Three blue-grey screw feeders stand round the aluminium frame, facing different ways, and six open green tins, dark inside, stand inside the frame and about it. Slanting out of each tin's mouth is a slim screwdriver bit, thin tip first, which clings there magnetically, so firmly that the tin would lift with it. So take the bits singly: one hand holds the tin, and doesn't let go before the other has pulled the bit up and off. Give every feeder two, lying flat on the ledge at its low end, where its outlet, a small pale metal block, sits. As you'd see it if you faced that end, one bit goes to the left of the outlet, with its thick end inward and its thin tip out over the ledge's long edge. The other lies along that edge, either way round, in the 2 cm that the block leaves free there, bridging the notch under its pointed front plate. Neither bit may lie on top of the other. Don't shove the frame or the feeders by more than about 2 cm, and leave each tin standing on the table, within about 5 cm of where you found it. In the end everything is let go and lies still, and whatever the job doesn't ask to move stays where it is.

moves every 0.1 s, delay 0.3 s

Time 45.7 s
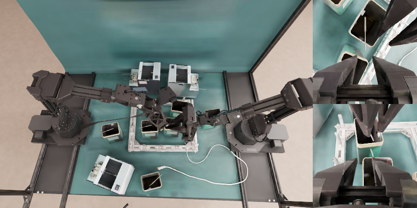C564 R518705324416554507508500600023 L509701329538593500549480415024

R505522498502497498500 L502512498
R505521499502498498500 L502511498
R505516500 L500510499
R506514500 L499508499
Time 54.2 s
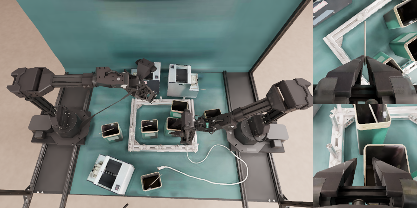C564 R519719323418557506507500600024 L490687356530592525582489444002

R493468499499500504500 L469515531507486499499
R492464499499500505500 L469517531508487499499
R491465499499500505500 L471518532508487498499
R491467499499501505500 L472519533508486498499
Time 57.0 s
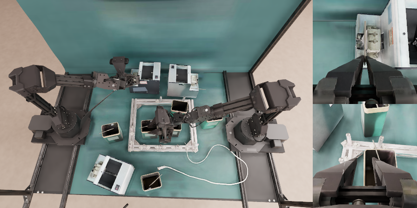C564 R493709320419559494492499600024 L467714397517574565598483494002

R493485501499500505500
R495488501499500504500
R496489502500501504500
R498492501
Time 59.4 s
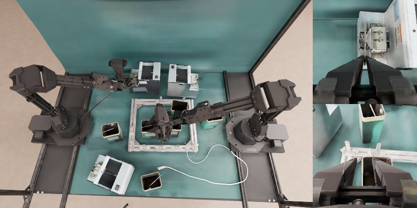C564 R491705321417556495493499600024 L465718398520574565598481492002

L498510499
L498509498
L498511497
L499510497
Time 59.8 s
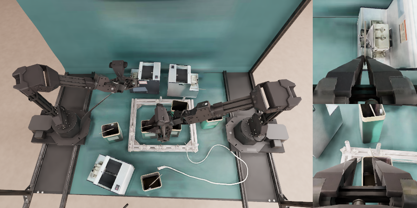C564 R491705321417556495493499600024 L465721398520574565598481492002

L498507498
L497506498
L497505498
L497505498
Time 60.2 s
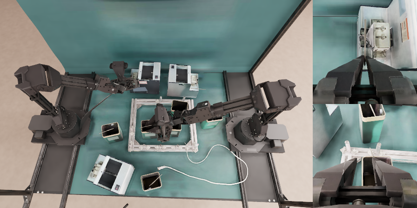C564 R491705321417556495493499600024 L466723398520573565598481492002

L497505498
L497505498
L498504498
L499502499
L500501498
hold
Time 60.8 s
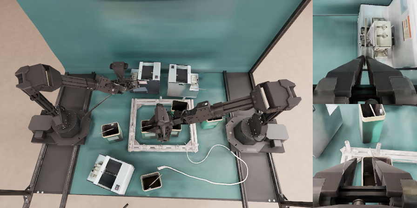C564 R491705321417556495493499600024 L465724398519574565598482491002

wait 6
L501500501
L502501502
L501504502
L501504502
L501503501
L501502501
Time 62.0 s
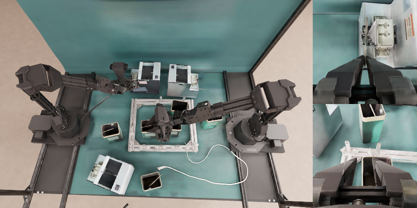C564 R491705321417556495493499600024 L465724397519574564598482492002

L501502501
L500502501
L501502501
L501502501
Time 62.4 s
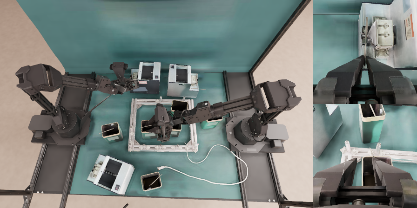C564 R491705321417556495493499600024 L465724397519574565598482492002

L500503500
L502502501
L501502501
R499504498 L501502501500501500514
R499508497 L501502501500501500511
R499511496499499500500 L500503501500501501507
R498513495 L497504501
R499519497 L496499501
R500523498 L496495501
R501525499498503499500 L494489499
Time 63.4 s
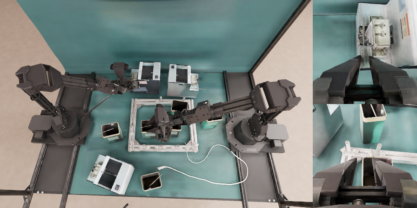C564 R490705320417555494492498600024 L466724397521573565598481490011

R503526499497503499500 L495481498
R503526498496503498500 L504479486495501502500
R503525497497502498500 L513482474489503505500
R503519497 L517485478491503503500
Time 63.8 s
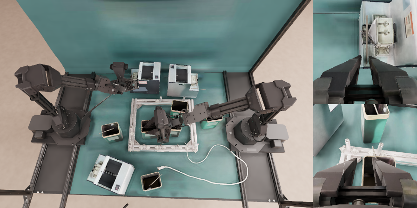C564 R490710320416554494490497599024 L464723397518575564598483491011

R503517496 L519486475490504502500
R504517496 L519486471487506502500
R504516496 L517487476490505501500
R503512495 L518486473489506500500
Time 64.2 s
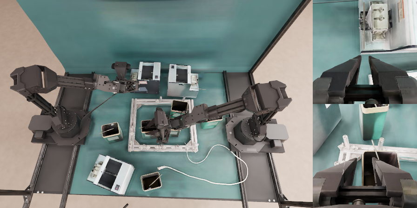C564 R490714320416554495493500600024 L465721389514582555599491490011

R504511495 L518485469487509500500
R504511495 L515487477490507499500
R504511496500499497500 L517486474489507498508
R503510496 L518485470487510498508
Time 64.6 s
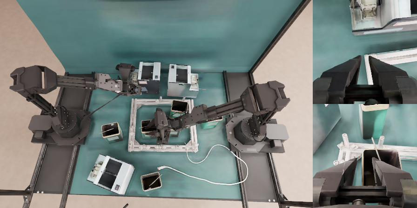C564 R490715320416554495494500600024 L468719379511591541599495484011

R502507496 L516485476491508498505
R502506498 L516484474490509497500
R502505499 L517483469488511497500
R502503499 L515484476491509496500
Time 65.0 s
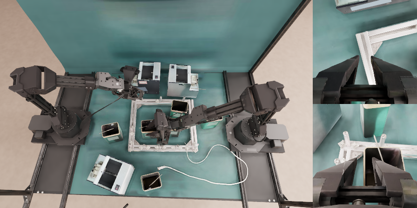C564 R490717320416555494493500600024 L471718369512596525597495475018

R502503499500499499476 L516483473490509496500
R502504499500500499476 L517481469488511495500
R502505500500500499489 L514484476492509495500
L515483474491510494500
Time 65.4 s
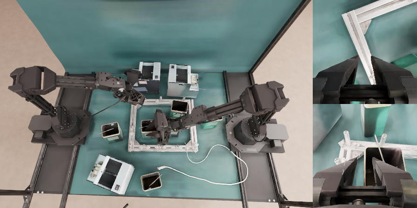C564 R490717320416555494492499600018 L473716359513599511593492465019

L516481469489512494500
R501503500 L518478462486515493500
L518478462486514492500
L514481474491510493500
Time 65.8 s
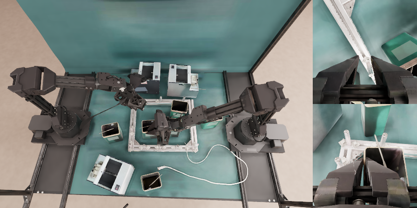C564 R490717319417555494492500600002 L476713349514599496589485456019

R501503500 L513484478493508494500
R501503501 L512485480493508493500
R500503500 L512486480493508493500
R501504500 L511487483494506494500
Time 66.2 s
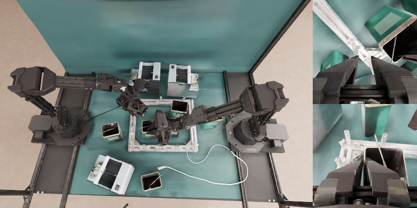C564 R490717319417555494492500600002 L478709338517596479581474447019

R500504501 L510488488496504495500
R500504501 L510491490497504496500
R501504500 L510493491498504496500
R501504500 L510495491498504496500
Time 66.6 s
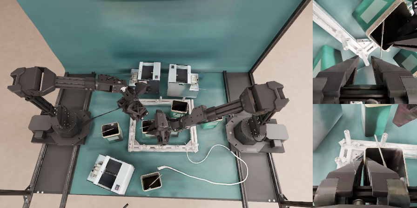C564 R490717319416555494492500600002 L480707331518594470575467443019

R501504500 L509495492498503496500
R501503500 L510494492498503495500
R501504500 L510495492498503495500
R501504500 L508495494499502496500
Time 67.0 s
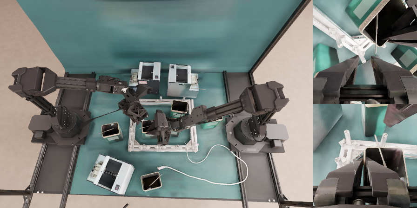C564 R490717319416554494492499600002 L480707328518592466573464442019

R501504500 L506495497500501497500
R501504501 L506495498
R500504500 L505495499
R501504501 L505494499
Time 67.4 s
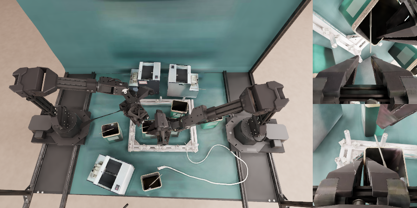C564 R490717319416554494492499600002 L481707326519591464571462441019

R500504500 L506495500
R501504500 L505495500
R501504500 L504496500
R501504500 L503497500
R501504500 L501498499
R501504500 L501499500
R500504500 L501499500
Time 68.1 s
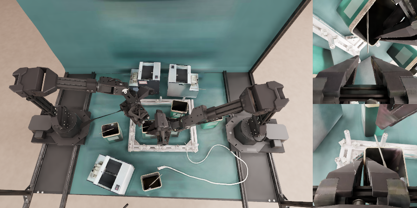C564 R490717319416554494492499600002 L483706326520591464570460440019

R501504500
R501503501 L502503500500499501500
R501504500 L505504499500497500500
R501503500 L506508497
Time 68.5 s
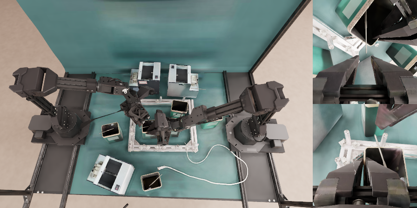C564 R490717319416554494492499600002 L483706326521591464570460440019

R501504500 L504510497
R500504500 L502510497
R501504500 L500511497
R501504500 L499511496
R501504500 L498512496
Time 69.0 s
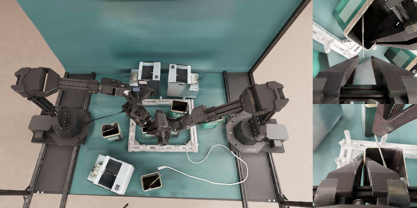C564 R490717319416554494492499600002 L485707325523591464570459441019

R501504500 L497511497
R501504500 L497511497
R500504500 L497512497
R501504501 L496510497
